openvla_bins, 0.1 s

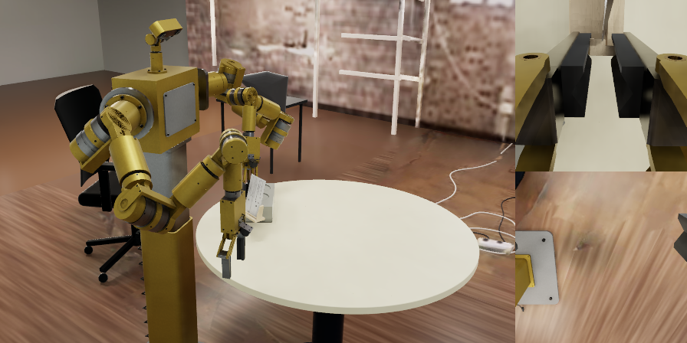R -65 274 1497, 0 94 34, -33 32 -89, 91. L -44 98 1962, -5 100 1, -79 -3 -61, 13. Camera 890, 0 -94 -34

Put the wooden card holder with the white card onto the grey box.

128 128 128 128 128 128 255 128 126 129 128 128 128 17
